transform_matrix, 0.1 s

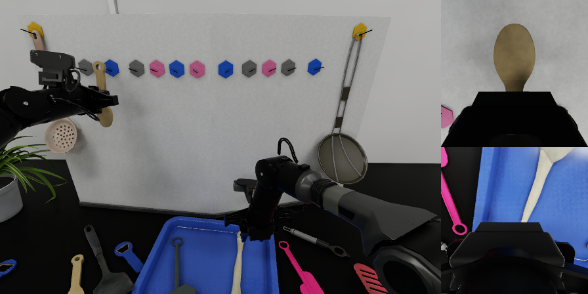R 416 -113 94, 15 7 -99, -8 99 6, 39. L 565 254 422, 98 -17 -11, 17 99 0, 20. Camera 1 -12 549, 90 -4 -43, -5 -100 0
right matrix: -0.985 -0.084 0.149 0.416 -0.074 0.995 0.070 -0.113 -0.154 0.058 -0.986 0.094; gripper: 0.039
left matrix: -0.105 0.172 0.980 0.565 0.021 0.985 -0.171 0.254 -0.994 0.003 -0.107 0.422; gripper: 0.020

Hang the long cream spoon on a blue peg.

right matrix: -0.975 0.154 0.160 0.389 0.155 0.988 -0.011 -0.084 -0.159 0.014 -0.987 0.074; gripper: 0.041
left matrix: -0.104 0.172 0.980 0.565 0.021 0.985 -0.170 0.254 -0.994 0.003 -0.106 0.422; gripper: 0.000
